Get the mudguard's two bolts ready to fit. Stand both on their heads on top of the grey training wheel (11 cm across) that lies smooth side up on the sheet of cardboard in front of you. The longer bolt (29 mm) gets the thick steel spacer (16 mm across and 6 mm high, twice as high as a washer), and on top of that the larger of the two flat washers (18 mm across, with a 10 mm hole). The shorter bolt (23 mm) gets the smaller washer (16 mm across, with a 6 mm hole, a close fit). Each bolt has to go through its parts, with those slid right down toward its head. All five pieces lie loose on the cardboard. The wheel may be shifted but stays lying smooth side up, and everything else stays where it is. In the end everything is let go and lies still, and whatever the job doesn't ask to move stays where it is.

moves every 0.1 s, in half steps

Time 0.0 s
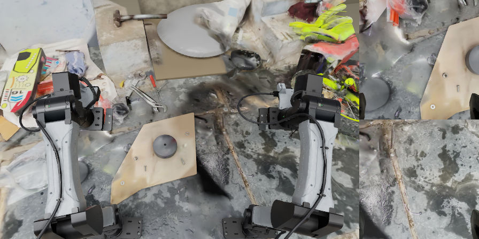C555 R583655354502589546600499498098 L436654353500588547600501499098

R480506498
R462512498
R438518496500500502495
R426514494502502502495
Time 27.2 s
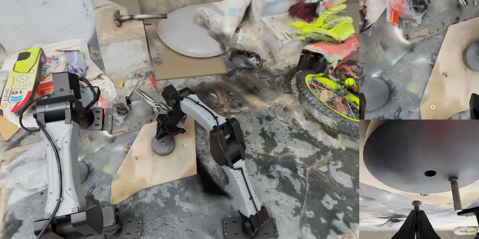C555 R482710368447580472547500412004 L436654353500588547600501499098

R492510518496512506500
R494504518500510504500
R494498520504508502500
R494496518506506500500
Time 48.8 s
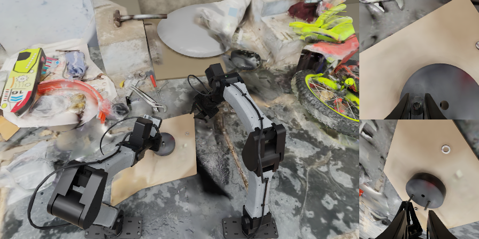C555 R519687384451587509564542436020 L481710372527570566594495467015

L500502500496492492500
L500502500498494496500
hold
L500502500
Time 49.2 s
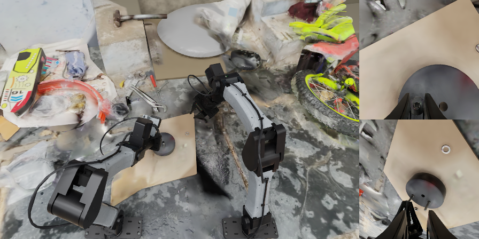C555 R519687384451587509564542436020 L481710372527570566595492469015

hold
L500502500
L500502500
L500502500
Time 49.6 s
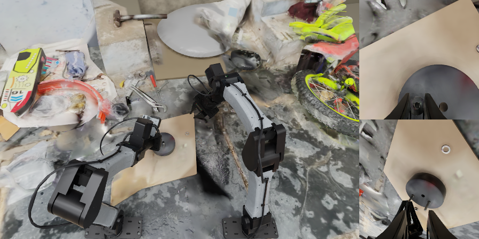C555 R519687384451587509564542436020 L481710372527570566595492470015

L500502500
L500504500
hold
hold
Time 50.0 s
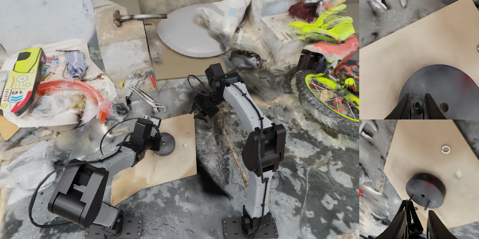C555 R519687384451587509564542436020 L481711372526570566595492470015

L500502500
L500504500
L500504500
L500504498
L498504498
L498506498
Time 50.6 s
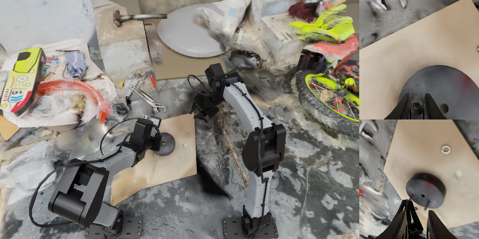C555 R519687384451587509564542436020 L481711372527570566595492470015

L500506498
L500506498
L498506498
L498506498
L498506498
L498504498
L498504498
L498504498
L500504498
L500504498
L498504498
L500504498
L500504498
L500504498
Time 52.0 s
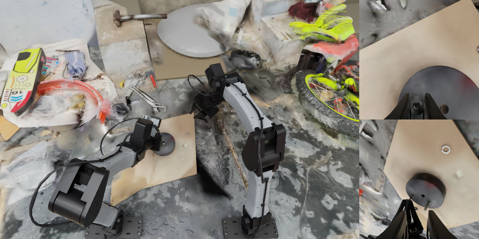C555 R519687384451587509564542436020 L481711373527570567595492470015

L500502498
hold
L502486504
L502484504
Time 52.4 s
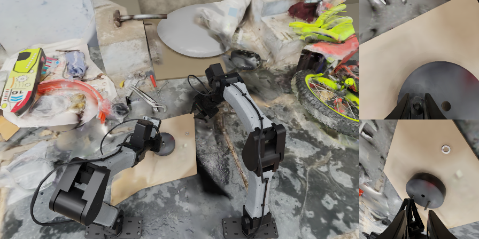C555 R519687384451587509564542436020 L481713372526571565595492470015

L502484504
L502482506
L502480506
L502478506
L502476508508510508500
L502474508512520516500
L504472508512518514500
L504472508510514510500
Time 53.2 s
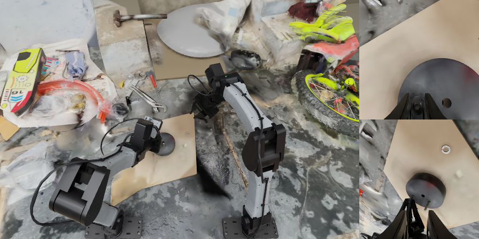C555 R519687384451587509564542436020 L481713371526572565594497465015

L504470508508508504500
L504468510508504502500
L504468510508502500500
L502466512508502500500
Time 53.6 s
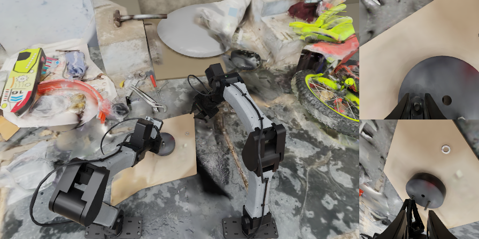C555 R519687384451587509564542436020 L481713371526573564593499463015

L502468512508502500500
L504468512508502500500
L504468512508502500500
L504466512508502498500
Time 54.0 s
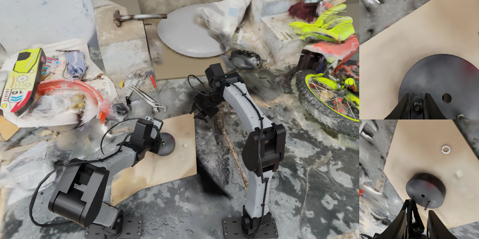C555 R519687384451587509564542436020 L481713370526573563593500462015

L504468514510500498500
L506468516510500498500
L506472516510500498500
L502478514508500498500
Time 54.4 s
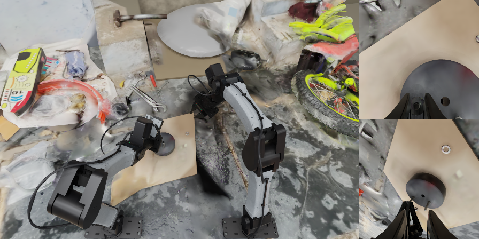C555 R519687384451587509564542436020 L481710371526572564592500462015

L500488506
L502494504
L502494504
L500498504
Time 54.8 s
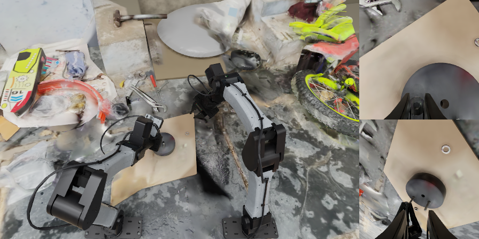C555 R519687384451587509564542436020 L481709372527571565592500462015

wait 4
L500502498
hold
L498504498
L498504498
L498506496
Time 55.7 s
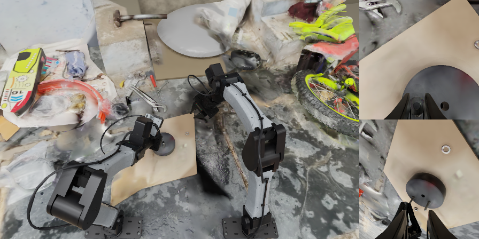C555 R519687384451587509564542436020 L482709373527570566592500462015

L500508494
L500508494
L498510494
L498510494
L498510494
L498510494
L498510494
L498510494
L498510494
